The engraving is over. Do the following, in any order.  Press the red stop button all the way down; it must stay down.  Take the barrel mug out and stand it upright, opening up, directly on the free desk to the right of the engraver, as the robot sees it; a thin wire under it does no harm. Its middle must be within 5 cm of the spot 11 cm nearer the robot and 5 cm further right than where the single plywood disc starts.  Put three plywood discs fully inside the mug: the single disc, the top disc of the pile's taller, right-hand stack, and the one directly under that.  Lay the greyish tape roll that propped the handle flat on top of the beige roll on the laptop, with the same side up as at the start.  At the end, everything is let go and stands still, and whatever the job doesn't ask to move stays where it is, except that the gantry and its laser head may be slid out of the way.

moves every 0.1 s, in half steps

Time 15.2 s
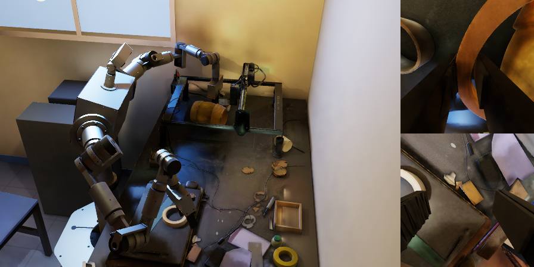C535 R491783512527596501549487414072e450767477 L522802752501600501466501406017e472733801

L492496499
L492496499
L492498499
L494498499
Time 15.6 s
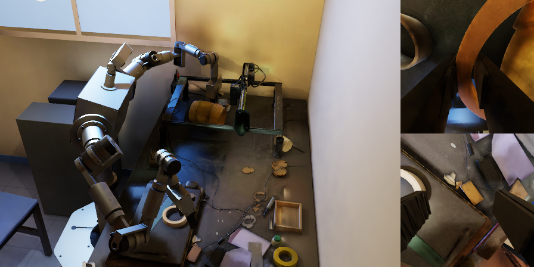C535 R491783512527596501549487414072e450767477 L520802751501600501466501406017e471732801

L494498499
hold
L494490499498500500490
L488482497
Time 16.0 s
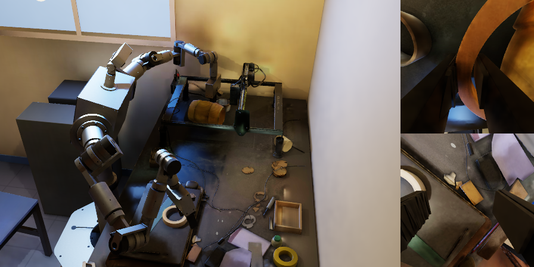C535 R491783512527596501549487414072e450767477 L519800751501600500466500406017e470731802

L492488499
hold
hold
hold
L504490483494504499490e502500500
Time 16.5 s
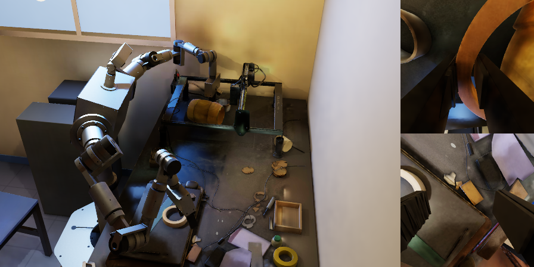C535 R491783512527596501549487414072e450767477 L518799750501600499466499406017e470731802

L512466442483514494490e510506495
L521428395469528487490e521512488
L522390357458540480490e530514481
L510360340451548473490e536510476
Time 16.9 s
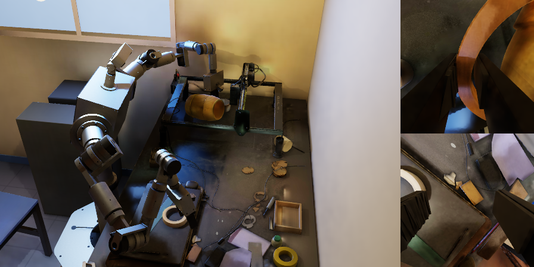C535 R491783512527596501549487414072e450767477 L521782727508596474444483419017e475732799

L492340342451554469490e539506472
L474336362456554466490e541502470
L461350389463550468490e537496472
L458382420471540475490e530494477
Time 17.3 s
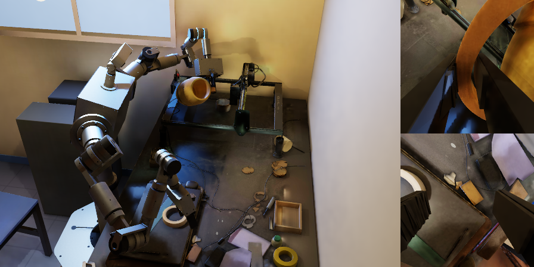C535 R491783512527596501549487414072e450767477 L515751700512581443414480454017e482733794

L471426455484524484490e518494484
L488470483493508493490e507498493
L498494496
hold
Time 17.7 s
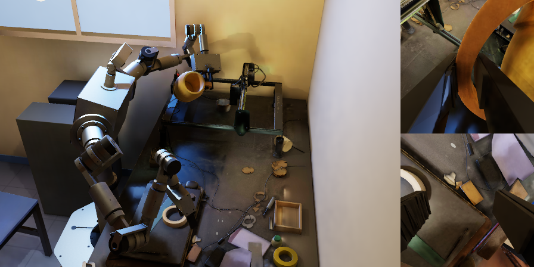C535 R491783512527596501549487414072e450767477 L512745696512577438410482461017e484732792

hold
hold
L505500489500502498490e509502491
L516500458499510490490e529504471
L528498417496520480490e551506445
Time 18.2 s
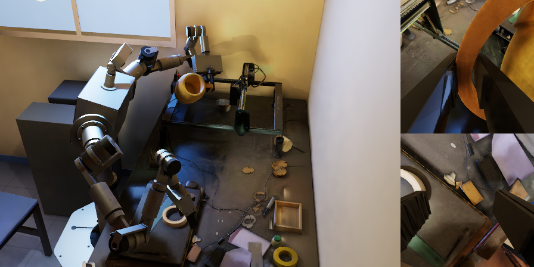C535 R491783512527596501549487414072e450767477 L515745690513576437407487466017e488733787

L532494376497530470490e570502416
L524486341498538458490e579490389
L509476312499546448490e579476369
L485466298502550439490e571458352
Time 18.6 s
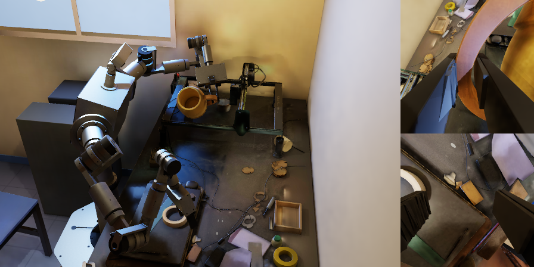C535 R491783512527596501549487414072e450767477 L519741655518570431402520495017e503730764

L461462295503552433490e554442344
L438458305505554429490e535432348
L424462329505550431490e516428360
L421468359506542439490e500432381
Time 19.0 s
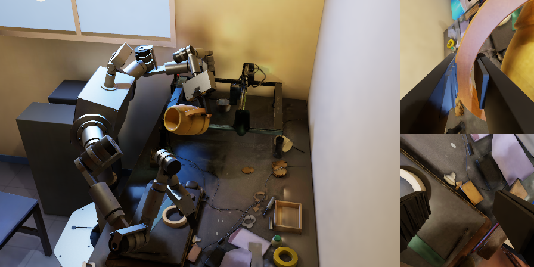C535 R491783512527596501549487414072e450767477 L506733617524562425428563529017e510717735

L433480398505534451490e493444410
L456488440503520470490e493466448
L484496478501508488490e496488480
L498498496
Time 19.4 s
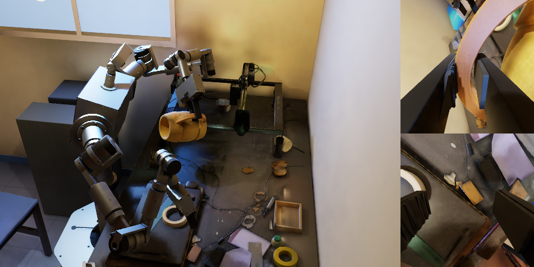C535 R491783512527596501549487414072e450767477 L498731606525559423445574539017e509711724

hold
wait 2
R500500498e498498496
R501494492500496498500e491494489
R505488485497488494500e482488480
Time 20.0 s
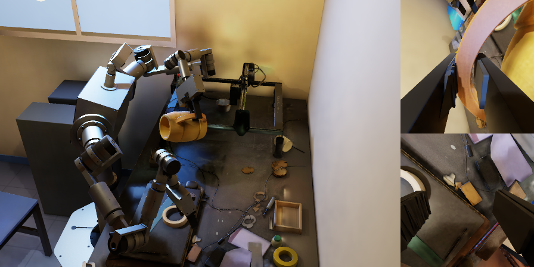C535 R491782511528596502551486415072e448765475 L498731606525559423445574539017e509711724

R508482477497484490500e473480469
R509472471495480488500e464470459
R511464467491476487500e461458454
R513452467488470483500e457448452
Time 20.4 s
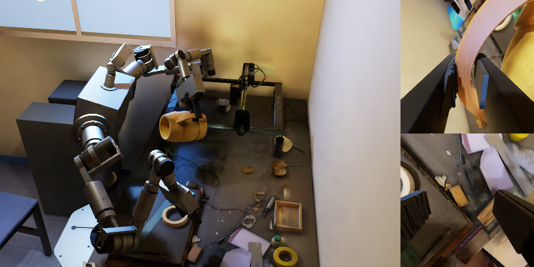C535 R494775506537593503564476427072e441758467 L498731606525559423445574539017e509711724

R515442470486466481500e453438451
R516430476482460480500e453426453
R517420488478454478500e456414458
R520412502473450477500e460404464
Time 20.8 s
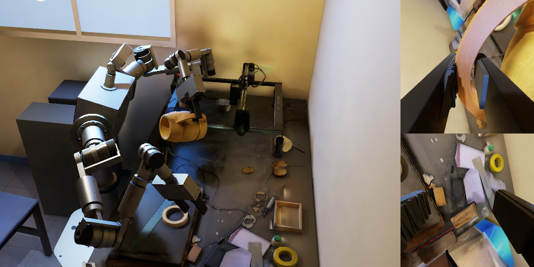C535 R498759503551586505578456456072e432742458 L498731606525559423445574539017e509711724

R520406520469446477500e467396473
R518402542467442475500e476388482
R519404564465436475500e485386493
R513412589464432480500e496384504
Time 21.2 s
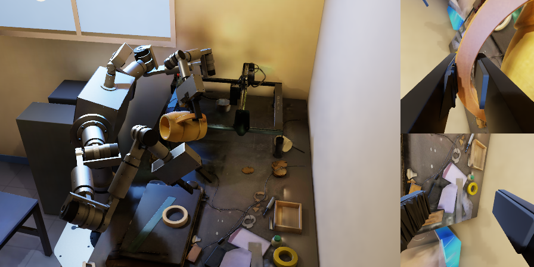C535 R502737515563577512577436507072e428720455 L498731606525559423445574539017e509711724

R507420612464430480500e510384517
R501434631466428481500e521390526
R493444644470428483500e530398537
R481460653472428485500e539410544
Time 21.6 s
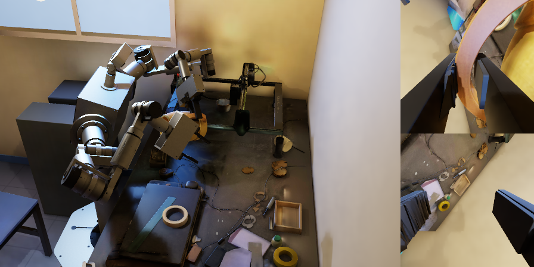C535 R502723544563572529548435558072e432697461 L498731606525559423445574539017e509711724

R470474658476428486500e543420550
R460484655481432488500e548432553
R453494646485436491500e550444555
R447500634489442493500e548456553
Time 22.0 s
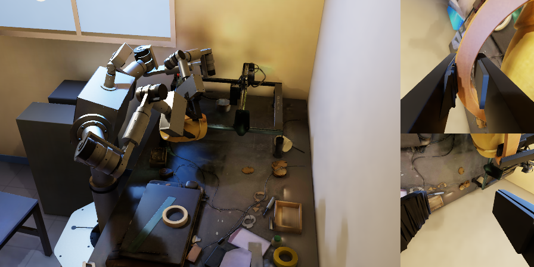C535 R493720576549572549506441581072e442684472 L498731606525559423445574539017e509711724

R446502616493450495500e545466550
R448504598496456496500e539476542
R456504577498466498500e532484535
R467504554500476500500e523490526
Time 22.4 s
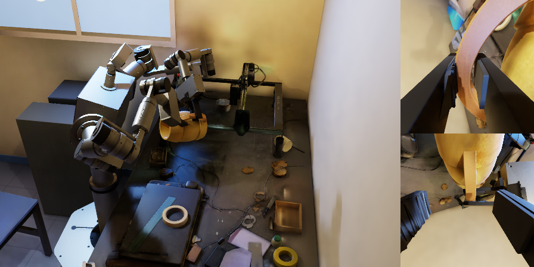C535 R483720595535572560480443580072e449679481 L498731606525559423445574539017e509711724

R481502530500486500500e514496515
R493502511e507498505
R498500504
hold
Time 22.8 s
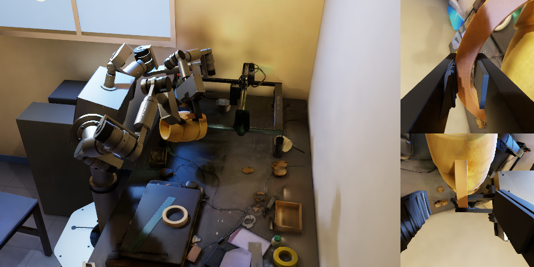C535 R482720598533572561477443579072e451678482 L498731606525559423445574539017e509711724

hold
hold
R501510506502500500488
R501518512504500498488
R501514506504500498495
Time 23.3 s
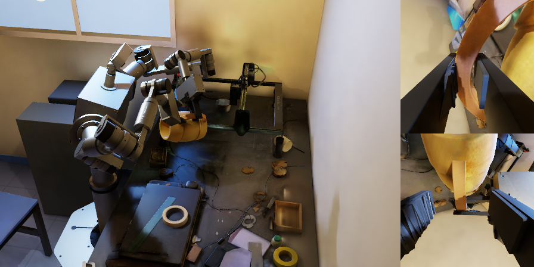C535 R482722599533571562476442578061e451678482 L498731606525559423445574539017e509711724

R501512506502500498481
R503514510502500498482
R503516510502500500494
R503514510e492490503
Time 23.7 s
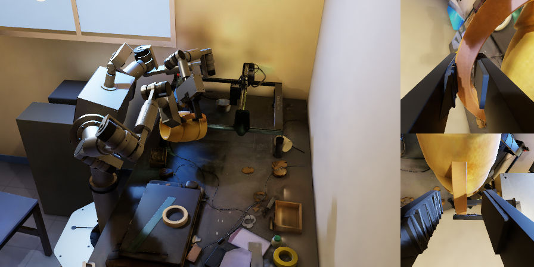C535 R482725601534570563476441577044e452679482 L498731606525559423445574539017e509711724

R503512510502500498500e490488503
R501510506
R500506502
R502506504
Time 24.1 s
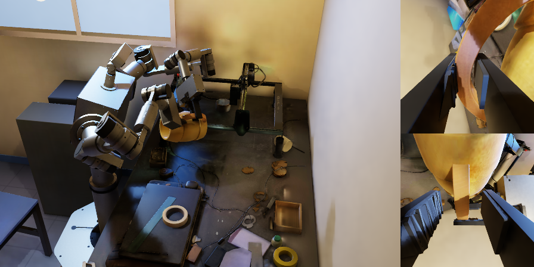C535 R483727602535569564475441577044e451677483 L498731606525559423445574539017e509711724

R503506508
R503508508
R503506506
R502506504e490488503
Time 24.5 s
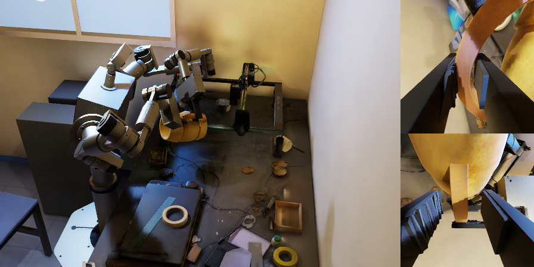C535 R483728603535569564475441577044e452676484 L498731606525559423445574539017e509711724

R502506504e488486503
R502504504
R502504504
R500502504
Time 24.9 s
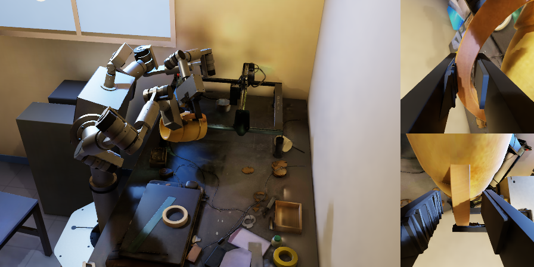C535 R484729604535569564475441577044e451675485 L498731606525559423445574539017e509711724

R500502504
R502504504
hold
R500502502e490490501
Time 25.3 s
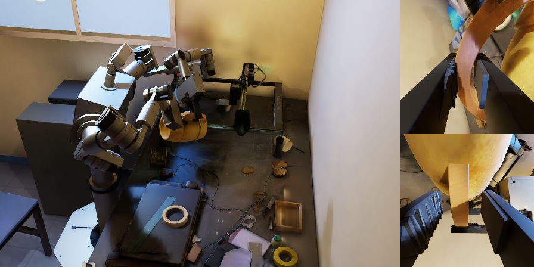C535 R484729605535569564475441577044e451674486 L498731606525559423445574539017e509711724

R500502504e488488503
R502502502
R502504502
R500504504
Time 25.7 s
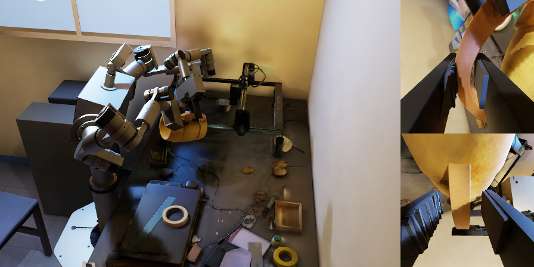C535 R484730605535569564475441577044e450673487 L498731606525559423445574539017e509711724

R500502504
R502504504
hold
R500500500500500500460e492492501
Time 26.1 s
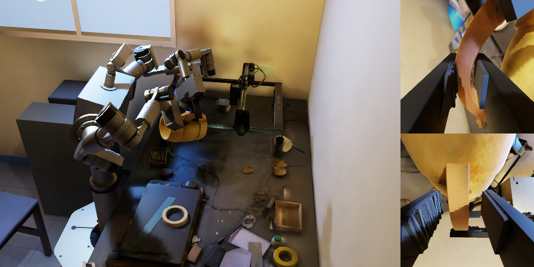C535 R484731606535569564475441577044e450672487 L498731606525559423445574539017e509711724

R500500500502500500460e490492501
R500500500500500500482
R500500500500500500482
R500500500500500500482
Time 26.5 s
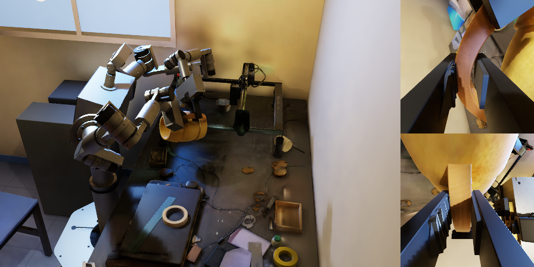C535 R485731606535569564476441577019e450672487 L498731606525558423445574539017e509711724

hold
hold
hold
hold
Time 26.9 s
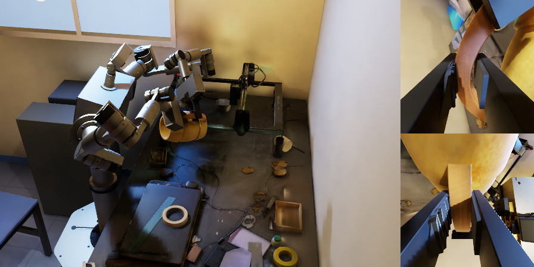C535 R485731606535569564476441577019e449672488 L498731606525559423445574539017e509711724

L500500500500500500519
L500500500500500500519
L500500500500500500509
hold
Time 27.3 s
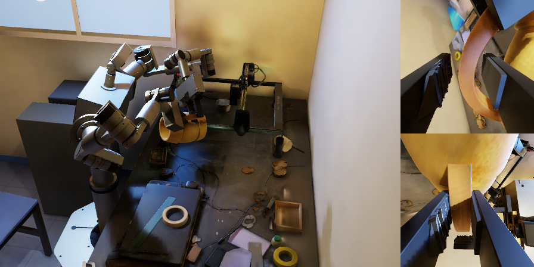C535 R484732605534570563475442577019e449671488 L498731606525558423445574538036e509711725

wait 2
L497494508
L494486519
L495488515
L497486512500500500518
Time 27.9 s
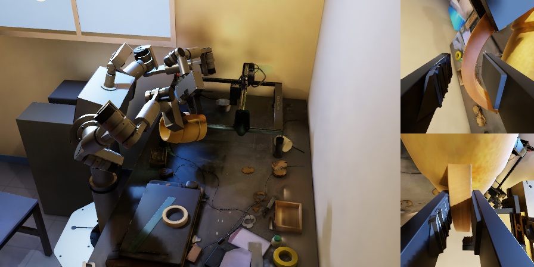C535 R484732605534570563475442577019e449671488 L498728608525558423445574538042e509710726

L498482516500500500518
L496478519
L496478519e500502502
L497484512e502506498
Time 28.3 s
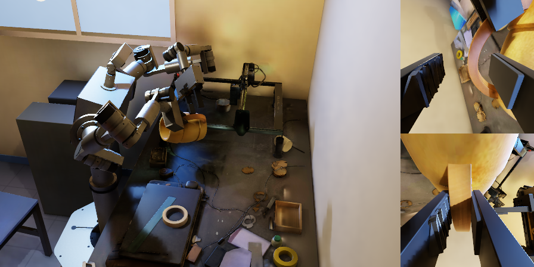C535 R484732605534569563475442577019e449671488 L497724612526558422445575537054e508708728

L497482510500500500518
L499478514500500500518
L501482508
L500494502
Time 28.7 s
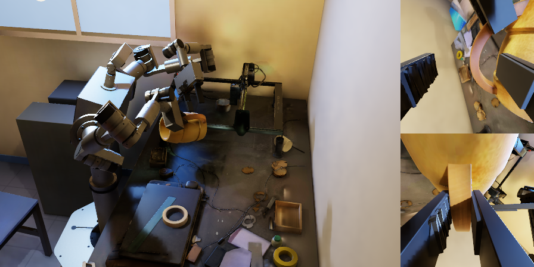C535 R484732605534569563475442577019e449671488 L497721614525558422445574538072e508708729

hold
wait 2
R506502499500502502490e502500502
R525508493498510504490e509500507
R553518485495522507490e518500516
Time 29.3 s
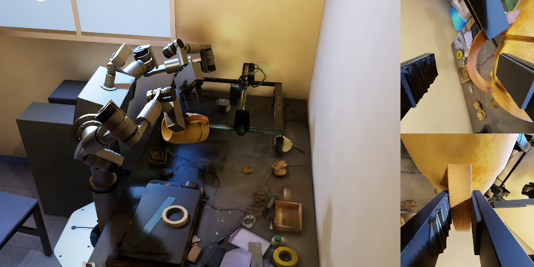C535 R488733604536571560482442579019e451672489 L497721614525558422445574538072e508708729

R576526476493532511490e529502525
R593534468493540513490e535506531
R608544459491548515490e542510536
R617550448491554515490e546514541
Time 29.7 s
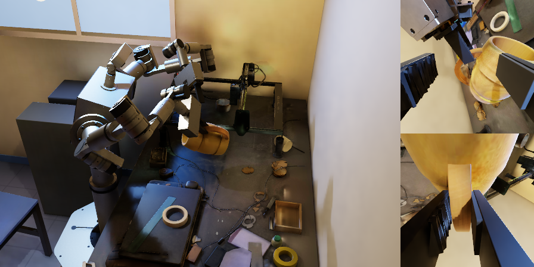C535 R510741596546578542514446583019e459673496 L497721614525558422445574538072e508708729

R620556437491560513490e549518543
R619562427491564511490e553524547
R613562422493568509490e553530547
R602564415492568505490e551536545
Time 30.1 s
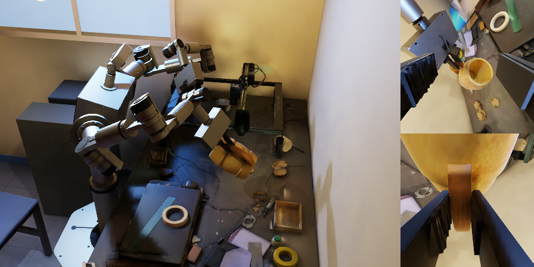C535 R532751582554583516552452571019e468678504 L497721614525558422445574538072e508708729

R590562412492566503490e549540543
R576558414494564499490e542540542
R560554419494558497490e538540538
R545548429494550497490e532538533
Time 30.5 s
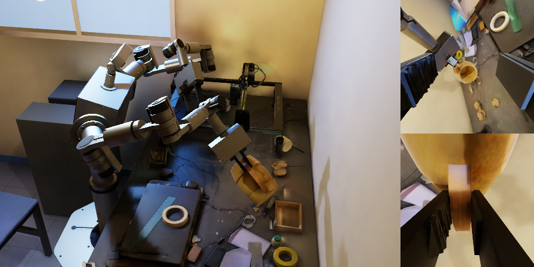C535 R548763563555582485579454540019e477686513 L497721614525558422445574538072e508708729

R532538440494540497490e525534526
R520528456494528497490e518526518
R509516475498516496490e509516511
R503506494e504506504
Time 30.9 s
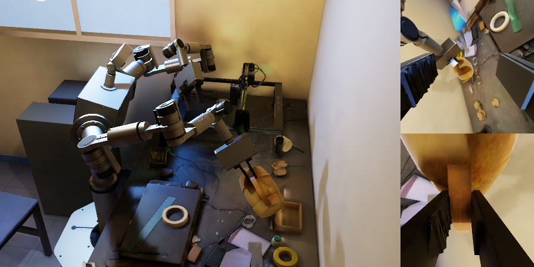C535 R553769554553580470585452523019e481691516 L497721614525558422445574538072e508708729

hold
hold
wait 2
L504502500500498502500e500500498
L510508497501494506500e500502496
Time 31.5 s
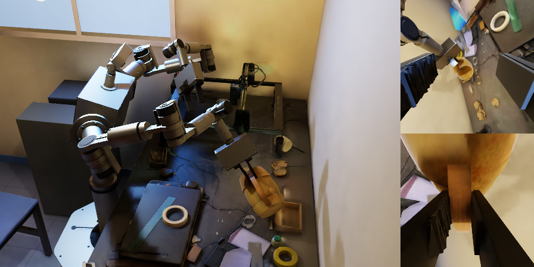C535 R553769554553579470585452523019e481691516 L498721614525558423444574537072e508708729

L517516492501488510500e501504490
L527526487502482516500e501508486
L535534484500478522500e500510482
L542542482501472526500e500514480
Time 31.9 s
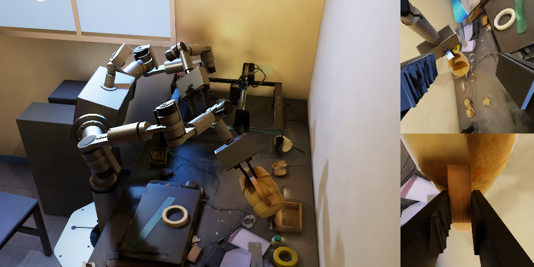C535 R553769554553579470585452523019e481691517 L504726611528562427429565528072e508709726

L549552483501468528500e499516474
L552560483501464530500e499520472
L559568484501458530500e499522468
L561576486501454530500e499522466
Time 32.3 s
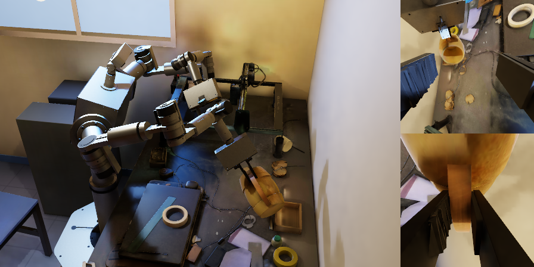C535 R553769554553579470585452523019e481691517 L516739608534569436412547504072e508713719

L561584490501450532500e496524464
L564590493499446530500e496528462
L564594497499444528500e494530462
L563598506501444526500e492530463
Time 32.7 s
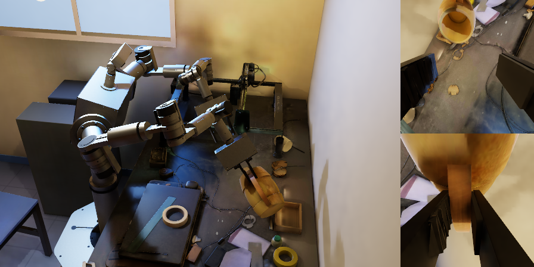C535 R553769554553579470585452523019e481691517 L530758607541577451410526466072e507719712

L559598510500442522500e490532461
L558598516498440518500e488534461
L554596521498440516500e488534463
L551592527497440512500e486534463
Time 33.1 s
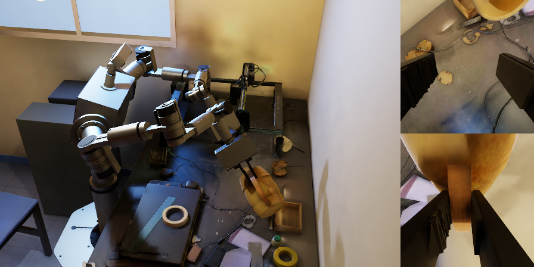C535 R553769554553579470585452523019e481691517 L543778611548582470432513428072e505726704

L547586529497442508500e484534463
L544582534496444504500e482534466
L538574534496446500500e483532468
L534568535496450498500e481532470
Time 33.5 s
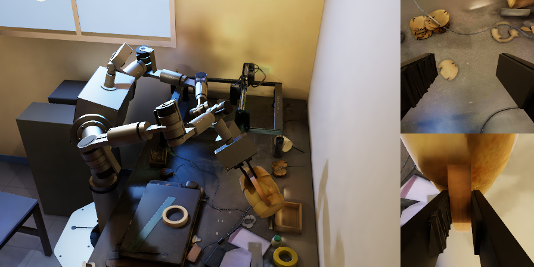C535 R553769554553579470585452523019e481691517 L552794618555583489468508406072e501732697

L532558535496452496500e481530472
L528552535495456494500e481528474
L523544532493462491500e484526480
L519536528495466490500e484524482
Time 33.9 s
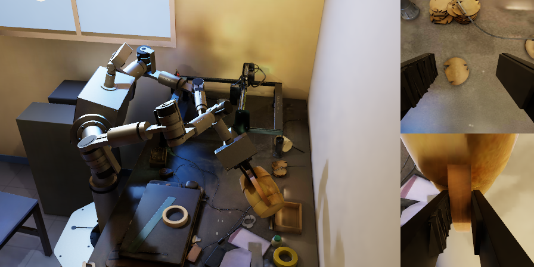C535 R553769554553579470585452523019e481691517 L558804625560580503499504400072e498738692

L517528526495470492500e484520480
L512522521495476492500e486516485
L510518517497482494500e489512489
L505512512497486494500e491510491
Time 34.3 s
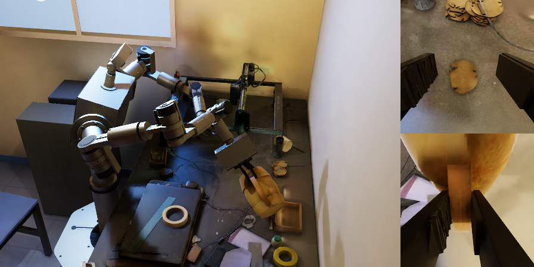C535 R553769554553579470585452523019e481691517 L561808629563577511517501401072e495741689

L503506508498492496500e496506496
L500504502e498502498
hold
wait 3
L504510502500500500495
